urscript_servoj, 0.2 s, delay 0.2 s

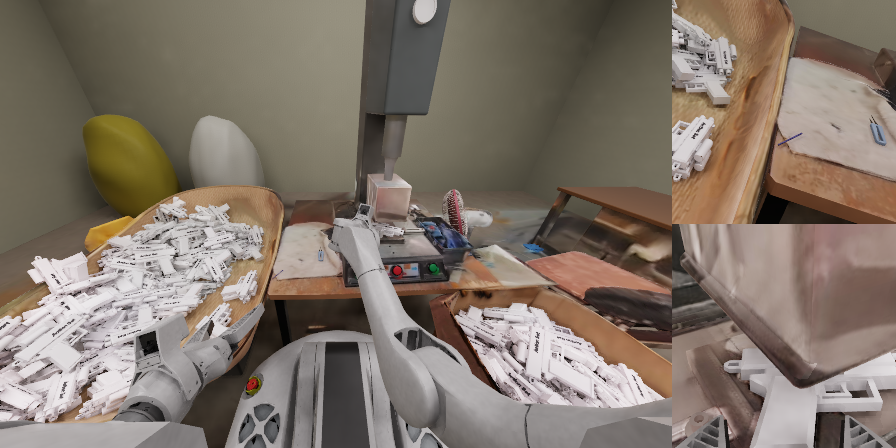R joints -47 22 -13 -85 8 -42 -54, 594 -137 137, 79 -40 -46, -45 -89 0, 60. L joints 142 -17 -11 -166 -18 31 -11, 196 258 141, 91 -1 -40, 12 -94 31, 119. Base. Camera -127 25 581, 87 -1 -49, -1 -100 1
servoj([-0.8171, 0.3873, -0.2220, -1.4906, 0.1414, -0.7286, -0.9509]) # right
rq_move(127) # right
servoj([2.4801, -0.2904, -0.1834, -2.9011, -0.3087, 0.5476, -0.1992]) # left
rq_move(3) # left
set_base([0.000, 0.000, 0.0000])

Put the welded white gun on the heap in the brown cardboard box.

servoj([-0.7244, 0.3861, -0.1959, -1.3064, 0.1807, -0.6086, -0.9987]) # right
rq_move(126) # right
set_base([0.000, 0.000, 0.0003])
